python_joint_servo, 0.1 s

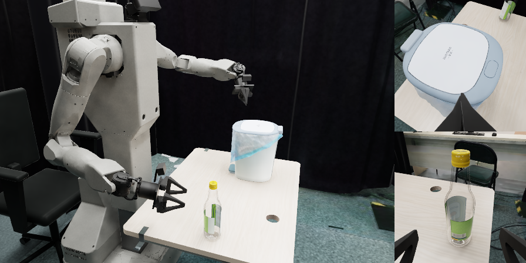R joints 28 -3 -25 115 -6 -9 40, 435 -346 152, 93 30 -21, 31 -95 1, 89. L joints 3 73 -10 -114 47 30 43, 518 287 333, 37 -70 -62, -88 -47 0, 0. Camera 771 -1126 698, -32 88 -34, 94 34 0
right.servo_j([0.490, -0.051, -0.428, 2.015, -0.099, -0.166, 0.691])
right.gripper.move(0.089)
left.servo_j([0.050, 1.281, -0.168, -1.990, 0.814, 0.530, 0.759])
left.gripper.move(0.000)

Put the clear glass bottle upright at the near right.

right.servo_j([0.484, -0.050, -0.425, 2.012, -0.098, -0.168, 0.686])
left.servo_j([0.052, 1.281, -0.168, -1.987, 0.815, 0.525, 0.766])
